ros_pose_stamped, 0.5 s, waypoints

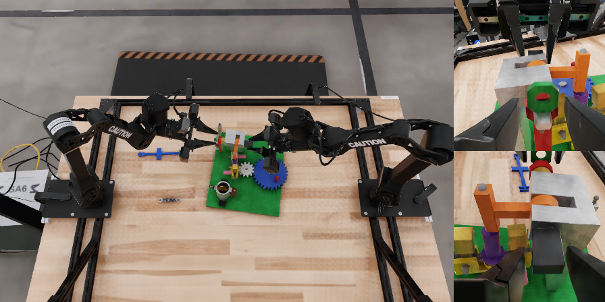R 140 -50 126, 19 84 -50, 98 -15 12, 27. L 158 71 138, -14 -98 -16, -98 16 -14, 28. Camera -306 25 1042, 42 0 -91, 0 -100 -1
right_pose: {position: {x: 0.1402, y: -0.0500, z: 0.1262}, orientation: {x: -0.637, y: -0.588, z: -0.409, w: 0.285}}
right_gripper: {position: 0.0273}
left_pose: {position: {x: 0.1584, y: 0.0714, z: 0.1379}, orientation: {x: 0.456, y: -0.610, z: 0.458, w: 0.459}}
left_gripper: {position: 0.0280}

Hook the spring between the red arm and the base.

right_pose: {position: {x: 0.1337, y: -0.0763, z: 0.1495}, orientation: {x: -0.636, y: -0.588, z: -0.410, w: 0.286}}
right_gripper: {position: 0.0270}
left_pose: {position: {x: 0.1608, y: 0.1030, z: 0.1496}, orientation: {x: 0.460, y: -0.610, z: 0.452, w: 0.460}}
left_gripper: {position: 0.0272}
